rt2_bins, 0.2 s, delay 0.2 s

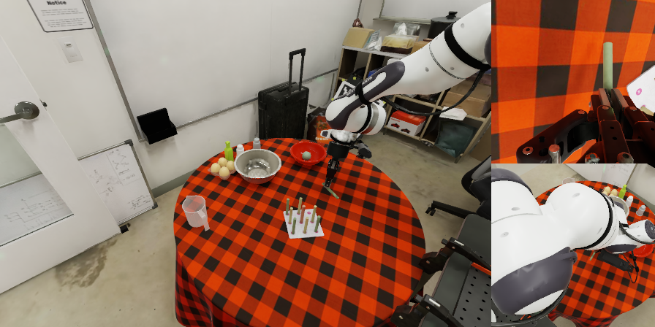R 585 -149 68, -12 43 -90, -34 83 44, 8. Camera 304 512 709, 59 -52 -62, -69 -73 -4

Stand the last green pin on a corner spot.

0 127 136 130 142 109 147 254
